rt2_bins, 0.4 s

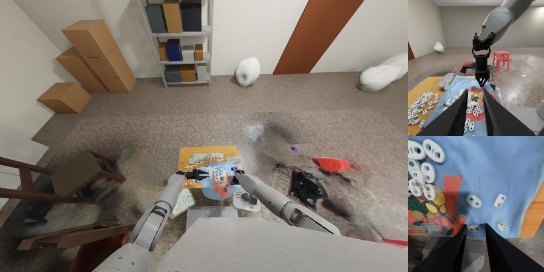R 357 -178 18, -2 6 -100, 1 -100 -6, 31. L 385 48 166, 2 -100 1, -100 -2 0, 25. Base. Camera 163 60 1072, 54 1 -84, 0 -100 -2

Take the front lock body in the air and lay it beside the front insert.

0 133 124 136 124 126 128 163 128 128 128 128 128 128 179 128 128 128
